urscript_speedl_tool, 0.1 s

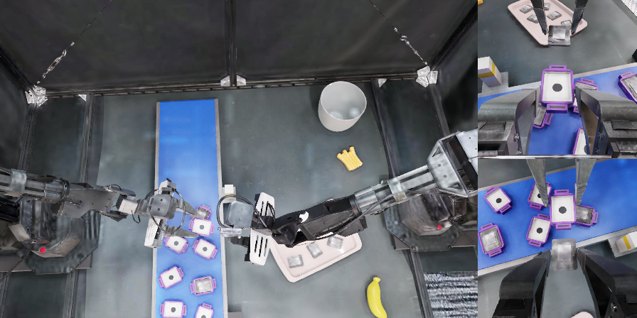R -17 901 196, -70 71 12, 18 2 98, 28. L -104 922 213, 83 54 -14, -17 0 -99, 37. Camera 1019, 0 92 39, 100 0 0

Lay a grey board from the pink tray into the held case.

speedl(in_tool([0.006, 0.000, 0.000, -0.03, -0.02, 0.01]), a=5) # right
rq_move(164) # right
speedl(in_tool([-0.011, 0.004, -0.002, 0.00, 0.00, 0.00]), a=5) # left
rq_move(148) # left
